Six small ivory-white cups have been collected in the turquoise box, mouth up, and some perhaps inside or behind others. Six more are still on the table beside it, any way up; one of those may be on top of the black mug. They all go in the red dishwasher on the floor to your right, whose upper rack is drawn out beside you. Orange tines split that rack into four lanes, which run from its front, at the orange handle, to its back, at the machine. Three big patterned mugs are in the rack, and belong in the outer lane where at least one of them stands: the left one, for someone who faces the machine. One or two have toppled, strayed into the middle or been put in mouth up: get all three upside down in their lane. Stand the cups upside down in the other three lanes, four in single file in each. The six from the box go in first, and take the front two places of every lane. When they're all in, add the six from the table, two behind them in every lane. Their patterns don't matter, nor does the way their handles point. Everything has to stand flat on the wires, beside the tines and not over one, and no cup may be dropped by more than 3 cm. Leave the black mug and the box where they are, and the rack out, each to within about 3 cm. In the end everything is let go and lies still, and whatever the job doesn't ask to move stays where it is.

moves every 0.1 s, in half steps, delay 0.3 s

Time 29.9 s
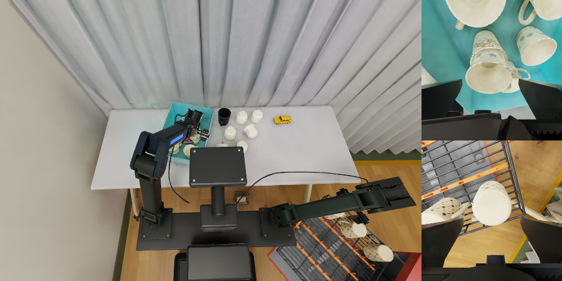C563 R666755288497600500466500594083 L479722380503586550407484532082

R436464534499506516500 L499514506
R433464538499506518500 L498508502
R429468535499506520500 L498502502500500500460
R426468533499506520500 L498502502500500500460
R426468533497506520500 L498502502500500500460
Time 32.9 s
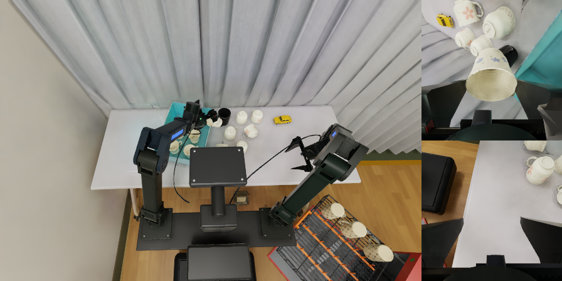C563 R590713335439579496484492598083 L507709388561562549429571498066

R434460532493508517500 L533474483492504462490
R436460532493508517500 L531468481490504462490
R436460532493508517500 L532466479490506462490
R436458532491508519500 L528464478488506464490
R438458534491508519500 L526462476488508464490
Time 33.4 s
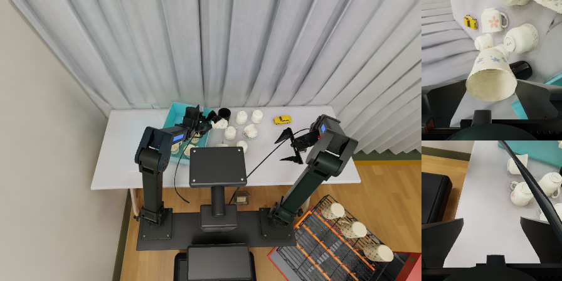C563 R577706344431572497488492599083 L513707384575548546451586489066

R438460534491508519500 L524462476488508464490
R438460532491508519500 L522462475487508466490
R438460532491508519500 L517468472485508465490
R438460532491508519500 L515470472483508465490
R438462532491508519500 L513474472481506467490
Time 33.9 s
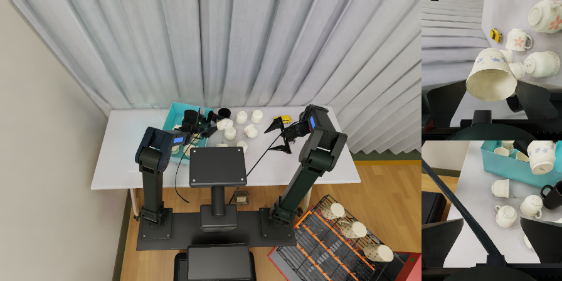C563 R563697354423564499492492599083 L518701379586532539475594479066

R438462531491508519500 L509474471483504467490
R461476518492506513500 L507480479491504478490
R463480514492504511500 L507480479491504480490
R461482514492504511500 L507480479491502480490
R455480515494504511500 L506484477489504482490
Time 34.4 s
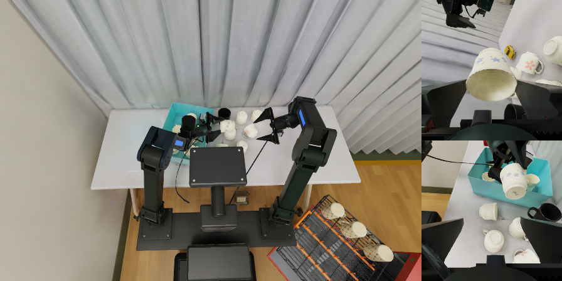C563 R550689362417555500496493600083 L519698374593516534497593465066

R470486509494504509500 L505486485494504487490
R477492506495502507500 L504484487496504489490
R477496504495502507500 L505486485496502489490
R473498504495502505500 L507486483498502489490
R477498502495502505500 L506486487497502491490
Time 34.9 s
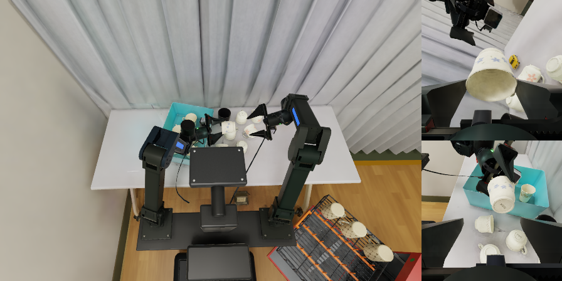C563 R543687365414551501498495600083 L520696370594508533508589456066

R480498501495502505500 L504486490499502494490
R480496499495502505500 L502488490499502494490
R480496499495502505500 L504488490499502492490
R482496499495502505500 L504488490499502492490
R488496498495502505500 L503490492
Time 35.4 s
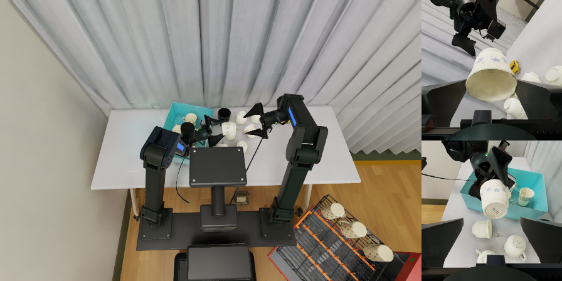C563 R539687366413550501498495600083 L520695368594505533512587452066

R492496497495502503500 L503492494
R495496495495500503500 L503494496
R495496495 L503494496
R495496493 L501494496
R495498495 L501494496
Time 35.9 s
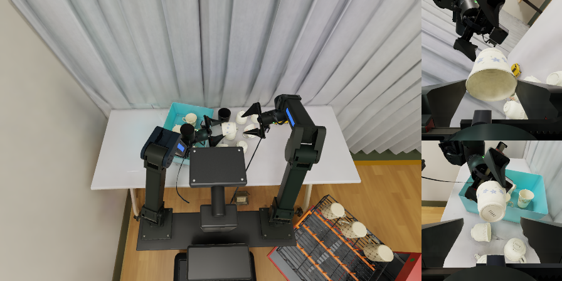C563 R537687367413549501499495600083 L521694368595503532514586451066

R497498495 L501496496
L500496498
hold
hold
hold
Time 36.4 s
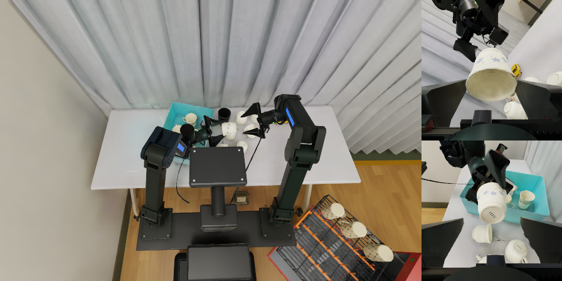C563 R537686366412548500499497600083 L521694367595502532515586451066

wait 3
R473516502
R449530502
R439530504
R446522509
R462516510
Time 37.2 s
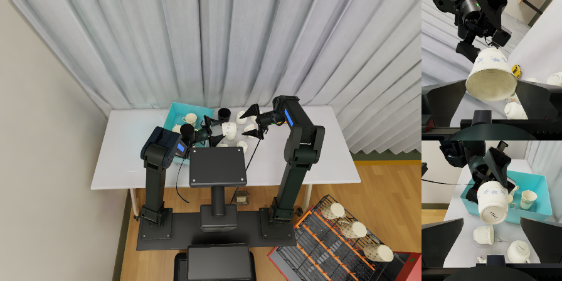C563 R532690365412548499498499600083 L521693367595502532515586451066

R472512510
R487504508
R495498505
R499494504502502500460
R499494504502502500460
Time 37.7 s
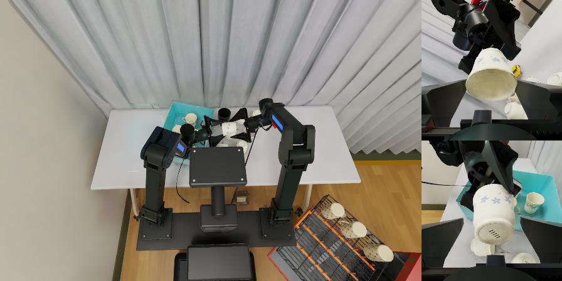C563 R523695366412548499498498600083 L521693367595502532515586451066

R499494504502502500460
R500496502502500500460
R500496502502500500460
R500496502502500500460
R500496502 L500502500500498502520
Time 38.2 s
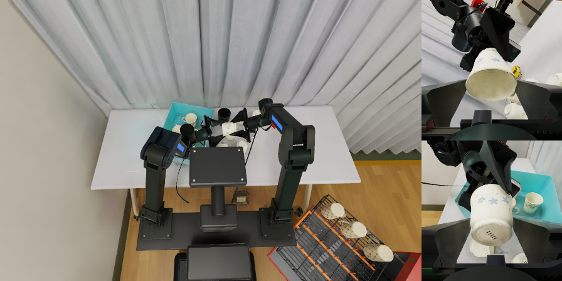C563 R523695366412548500499498600058 L521693367595502531514586452066

R500496502 L500502500498498502520
L473504492498500502516
L447510479
R528502490501502496490 L438506482496500501500
R554506478499504492490 L448502485497498504500
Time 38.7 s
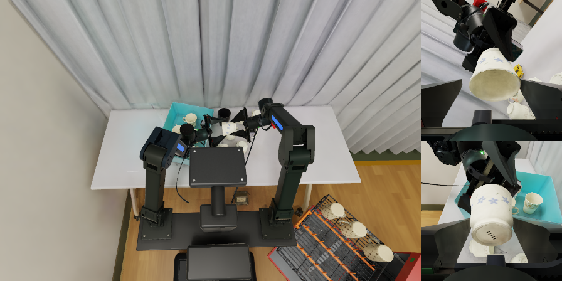C563 R523695366412548500499497600058 L520693366595502532514587452084

R572512471498506488490 L458504485495500505500
R567524464499504484490 L463510490489496508500
R562530457499504482490 L466516497484494510500
R558532457497504481490 L470518499484492512500
R560532457497504481490 L471520501482490513500
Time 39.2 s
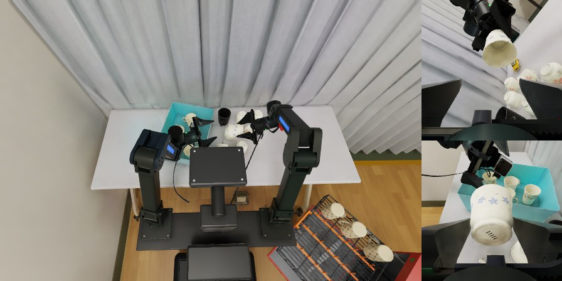C563 R534696362415553504503497600058 L506693364593506536514585450084

R558534453497504479490 L473522502482490513500
R557536450497504479490 L473524502482488513500
R558536453498504477490 L474524498479488515500
R558536455498504477490 L476522496479490515500
R558536457498504477490 L476524498479490515500
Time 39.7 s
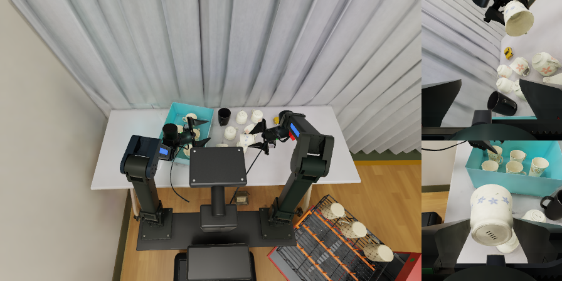C563 R548703352424565506507499600058 L500696365589518542511580441084

R560536457498504477490 L474524498481488515500
R562536457498504477490 L472520497481488515500
R562536457498504477490 L472520496481490515500
R564534458498504477490 L472520496481490515500
R566532458498504475490 L472520496481488517500
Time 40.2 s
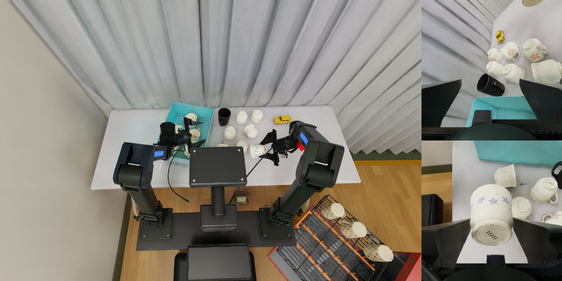C563 R563711341438578509513499599058 L493699365581536547508572431084

R566532458498502475490 L472518497481488517500
R566532458498502477490 L470518497481488515500
R566532456498504477490 L470518495481488515500
R564530456496504477490 L470516495481488515500
R564530454494504477490 L470516497481488515500
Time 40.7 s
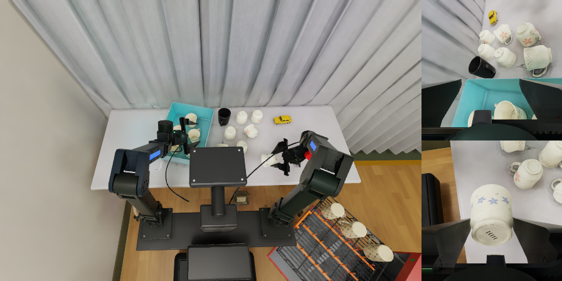C563 R578718332452587512518497598058 L487702365571551548506564423084

R563530451494504477490 L470516497481486515500
R563530449494502477490 L470516495481486515500
R559530447494502477490 L470514495481486515500
R558530445491504478490 L468516497481488517500
R556528442491504478490 L468516495481488515500
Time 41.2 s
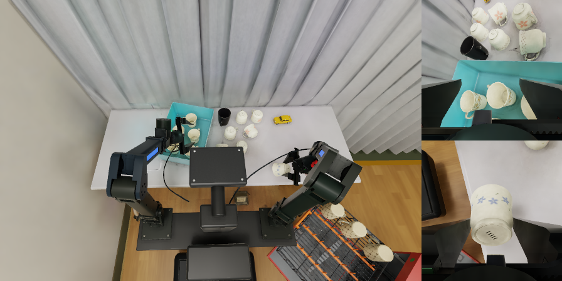C563 R592724322467594512523496597058 L480705366559565548507555417084

R556530442489504478490 L469516493479488515496
R554532440489504478490 L469518491479486517500
R554532442489504478490 L469518493479486517500
R554534442489504480490 L469518491479486515500
R556536442489504478490 L469518489477486515500
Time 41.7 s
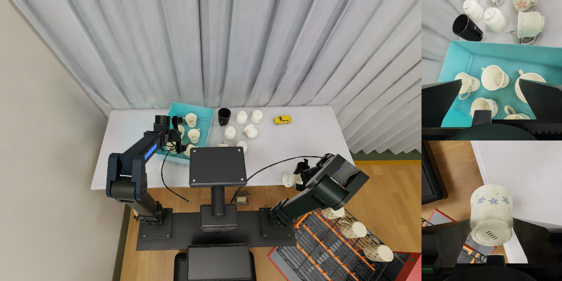C563 R604731310482598509529496596058 L474707366546577544509546412081

R554536442487504478490 L469518489477486515500
R556534444487502480490 L469518489477486515500
R559536447489502480490 L469518489479486517500
R557536446489502478490 L467516489479486517500
R557536446489502478490 L467516489477486517500
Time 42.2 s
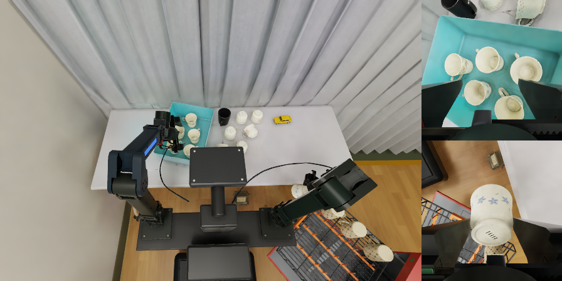C563 R616739299497600504534497594058 L467709366533587537512535407081

R561536447487502480490 L468516487477486517500
R561536449487502480490 L466518484477486517500
R559534449487502480490 L466516484479486517500
R561534447487502478490 L466516486479484517500
R560534445487504480490 L466514486479484517500
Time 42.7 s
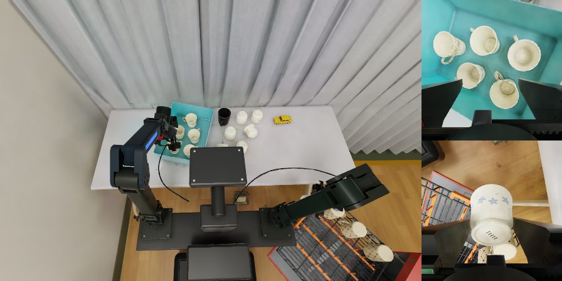C563 R627747289508600500538497593058 L461711366520593529516526405081

R556538444487504480490 L466514484477486517500
R554540444485502481490 L466514482477486517500
R549540445485502481490 L466514482477486517500
R545544449487502482490 L464514482477484517500
R539550450486502484490 L464512482477484517500
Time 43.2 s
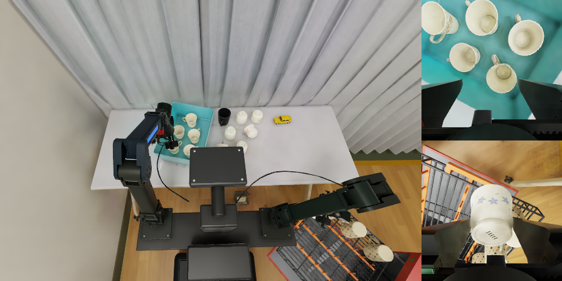C563 R639756279521598494541497591058 L455714366507598519523517404081

R526558464488502488490 L464512482479484519500
R516558476491500492490 L468512483479486517500
R508540485493500495490 L477510482484490514500
R506532487492500497490 L479508480484492510500
R506530489494500497490 L481504483486492510500
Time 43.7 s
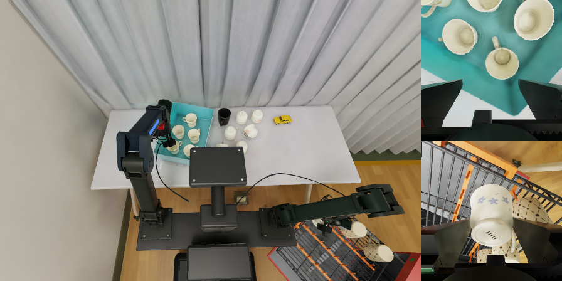C563 R645770271529595489542498591058 L448716367494600507531509405081

R500530488494500497490 L481506483486492510500
R500524488494500497490 L483506481487492508500
R500520490494500497490 L485504481487494508500
R502516490494500499490 L487504482489494506500
R500516490494502499490 L489504482489494506500
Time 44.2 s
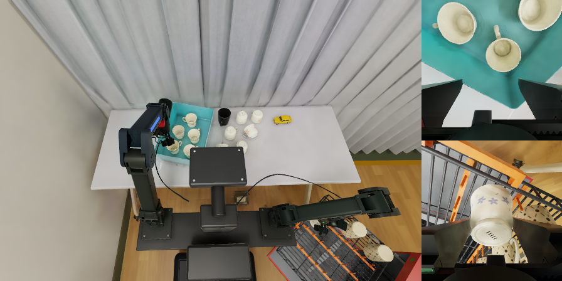C563 R646778271529595489542498591058 L445717366489599501534505406081

R498514489494502499490 L488504484489494506500
R496516489494500499490 L486504484489494506500
R498512489494500499490 L489504482491496507500
R498506489494502499490 L491502482491496505500
R498500489494502499490 L493502483491498505500
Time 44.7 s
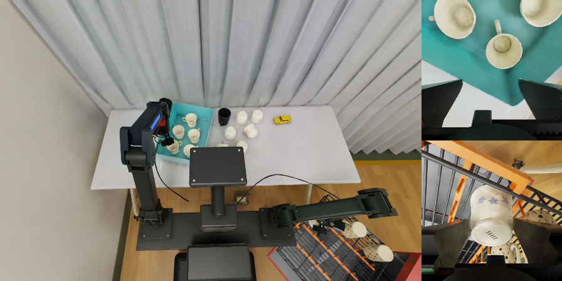C563 R646782271530595489542498591058 L444717366486599498536503407081

R498500489494502499490 L495502483491498503500
R496500489494502499490 L494502485493498503500
R496500489494502499490 L494502485493498503500
R495500491 L496502487493498503500
R497500495 L497502491
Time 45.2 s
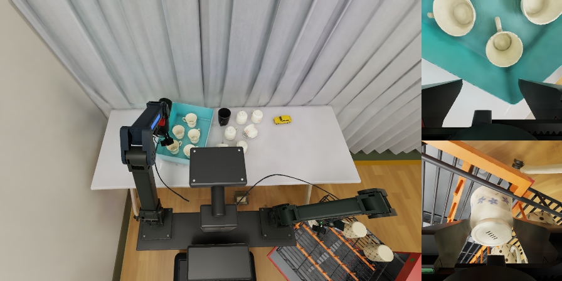C563 R647782271530595488542498591058 L443717366485599497537502407081

L499500496
hold
hold
hold
R500500500500500500514 L524516500
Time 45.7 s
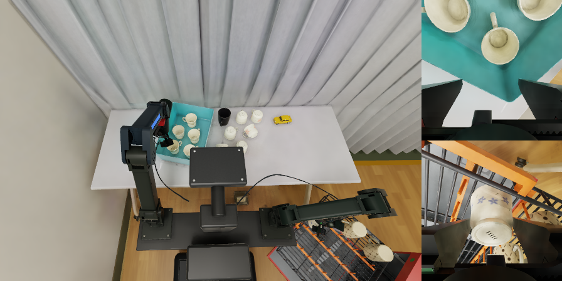C563 R646782270530594486542500591058 L443718364484599494537500407081

R500500500500500500512 L549534500
R500482500500500500509 L555548501
R498464500 L544550503
R500440502 L522558504
R497430504 L506566501
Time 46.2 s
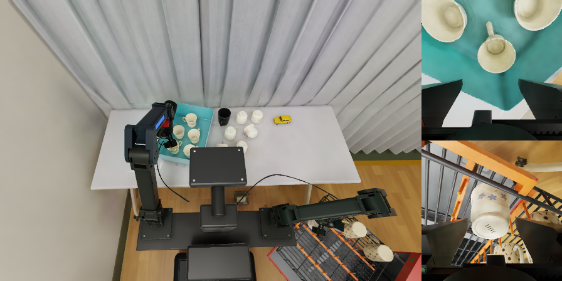C563 R646780270531594486542500591068 L450724364483598493537500407081

R495440503 L500556502
R479452515503496509500 L501538504
R465456527504496515500 L502526502
R455458539505494519500 L502516500
R448462546507494521500 L502508500
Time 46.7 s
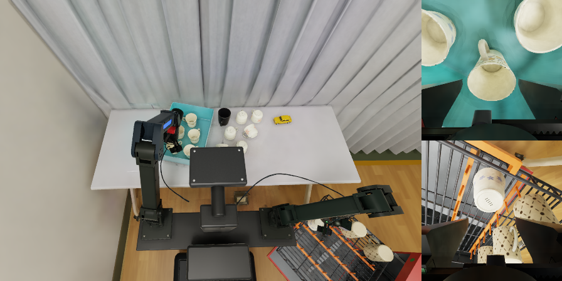C563 R646767271531594486542500591068 L451735364483598494538501407081

R440468547508494524500 L504504501500500498460
R438470547508494524500 L504504499500500498460
R438470547506496523500 L504504499500500498460
R438468547506496523500 L504502501500500498460
R443472539507496521505 L504472501499500496460
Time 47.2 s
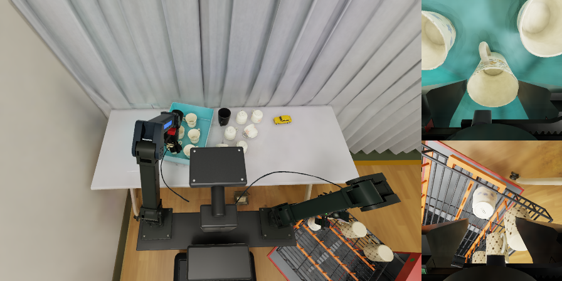C563 R635757281518598491536502593068 L451736364483598494538501407063

R448476532505496519505 L504442501499502496460
R455478529503498517500 L500424500499502496490
R450472534505496519500 L503434507494504487490
R445466540507496521500 L507450507485508477490
R444462546506496523500 L513462508482510471490
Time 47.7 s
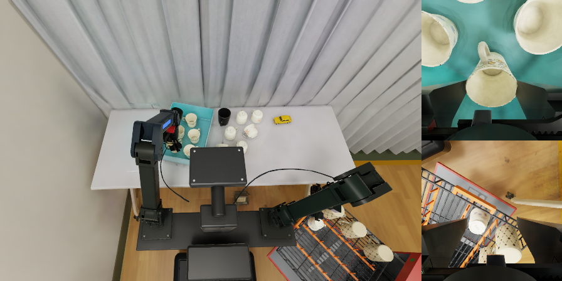C563 R623750290504600494532504595073 L452727365487599494537499407063

R444460548506496523500 L512472504483512469490
R444458548506496523505 L513476504487512468490
R444458548508496524505 L517476507489512466490
R446458546508496524500 L521474509494510465490
R446456546506496523500 L521474507496510465490
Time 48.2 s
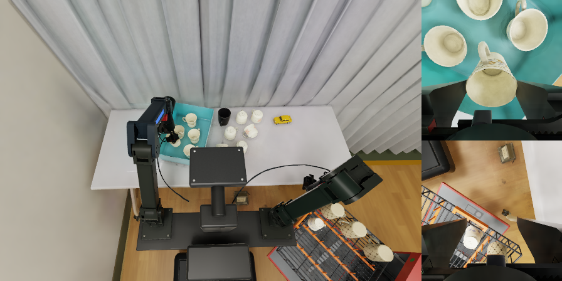C563 R612742301490599499526504597076 L454720369510598485529483406063

R446456546507498521500 L525472508500510464490
R444456546507498521500 L529472509502510464490
R444454546506496523500 L540470504508512465490
R444454546506496523500 L546468501512512465490
R442454543504496523506 L557468497517512470490
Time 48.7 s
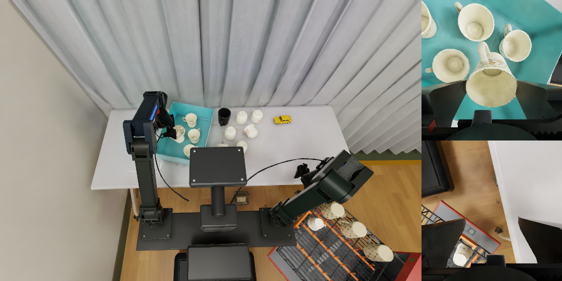C563 R602734311477597503521502598077 L458715372532593483518477405063

R438454543504496523506 L563470496523512473490
R443458537504496523500 L563472496522512477490
R443458537504496523500 L562476494522510477490
R443456539502496523500 L562478490524510478490
R443458537502496523500 L560480492524510478490
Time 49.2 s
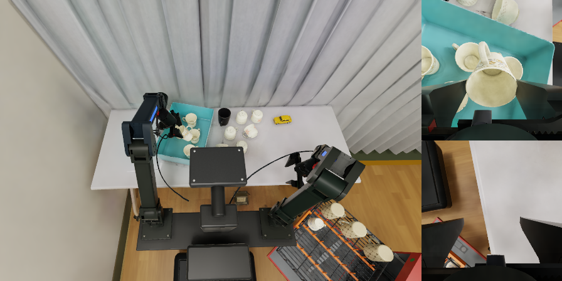C563 R589725322462593506516500599082 L470711371550586489505485401063

R444460535502498523500 L561478496524510476490
R441458537502496523500 L561476498527510472490
R441454541502496525500 L564472502527510470490
R441452541502496525500 L564470506527510468490
R443452541502496525500 L561468510527510468490
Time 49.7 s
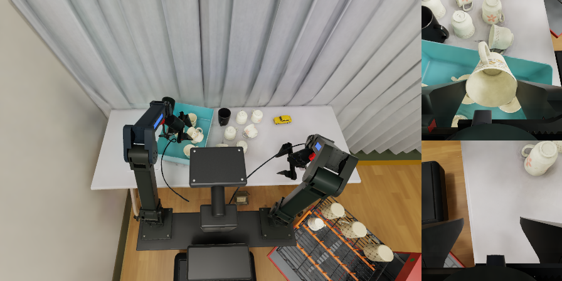C563 R576716333448585507510498599082 L484709367564577499496502400063

R443452541502496525500 L560468508526510468490
R445450542502496525500 L560466508527510468490
R447448542502496525500 L562466506527512468490
R447448542504498525500 L564464502529512468490
R445448540504498525500 L565466498529510470490
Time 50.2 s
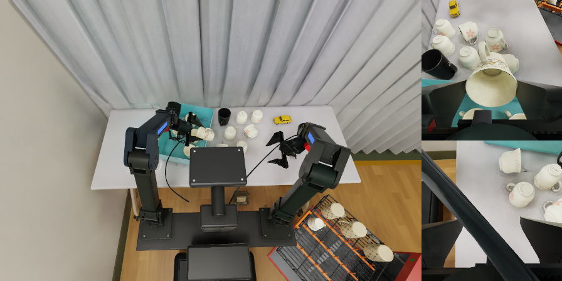C563 R565708343437577506506496600082 L496707367577563506492519402063

R445446540504496525500 L563464496529510472490
R443446541504496525500 L559464495529510472490
R445448538502496523500 L556464493528510474490
R464464523499500516500 L537468498519508481490
R467470517499500516500 L533466499517508483490
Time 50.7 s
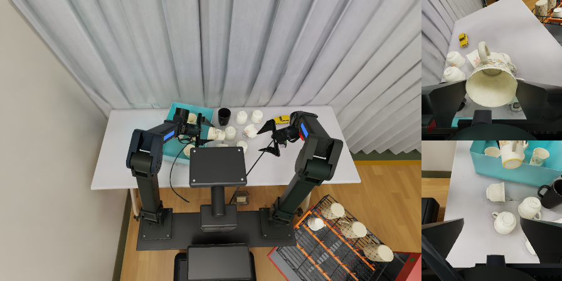C563 R554698354426566507502491600082 L509704365588547511491538408063

R465472519499500516500 L531470497517506484490
R462470522501498516500 L534472493517508484490
R473474516502498512500 L527476496514508486490
R476482510500500510500 L520478499514506488490
R476486508501500508500 L519480497512506488490
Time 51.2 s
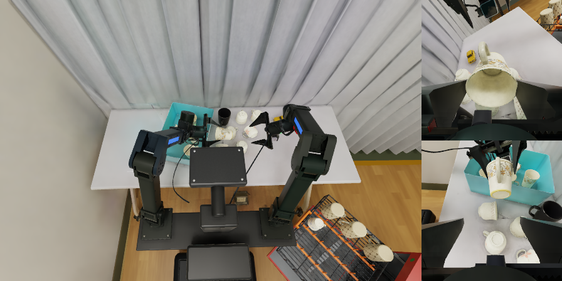C563 R545693359420559507501490599082 L517701363592537512492548413063

R476488508501500508500 L519478497512506490490
R479490507499500508500 L515478496512506490490
R481490507499500508500 L515480496509506491490
R481490505499500508500 L515480496509506491490
R481488505501500508500 L515480496509506491490
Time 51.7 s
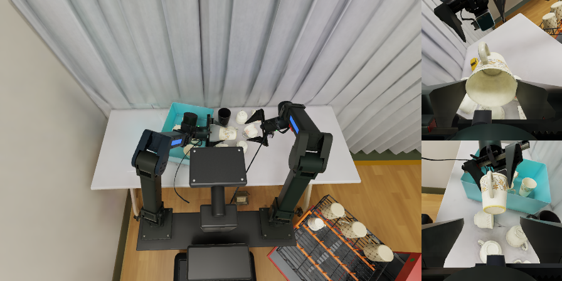C563 R541692361418557507500488599082 L520700363594532513493553416063

R485488504499500508500 L512480498509506491490
R489490502499502508500 L508482499509506493490
R494490501499502506500 L507484497507506495490
R496490499 L505484497507504495490
R496488497 L504484499507504495490
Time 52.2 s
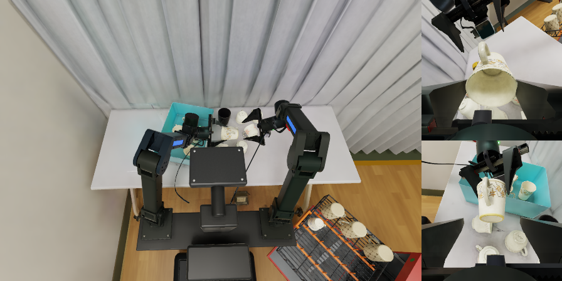C563 R538692362417556507500488599082 L522700363595529512494555417063

R494488497 L504484499507504495490
R496490497 L504486499505504497490
R498494498 L504490501
L502494500
hold
